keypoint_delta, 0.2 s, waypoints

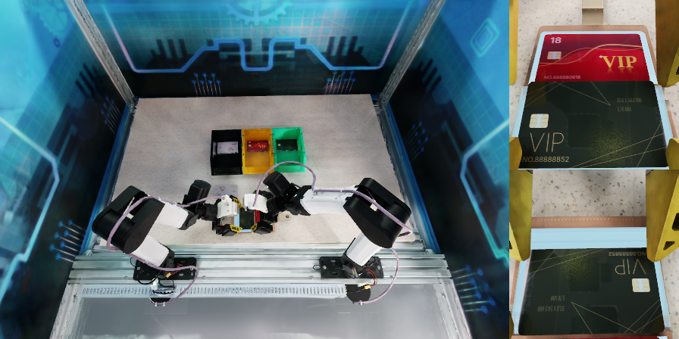R -15 910 342, -69 73 -2, -4 -1 100, 90. L -67 920 336, 86 50 2, 2 0 -100, 78. Camera 942, -1 86 50, 100 1 0

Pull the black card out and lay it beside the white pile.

R498500499501499494499501503 L493514492491511492482528500
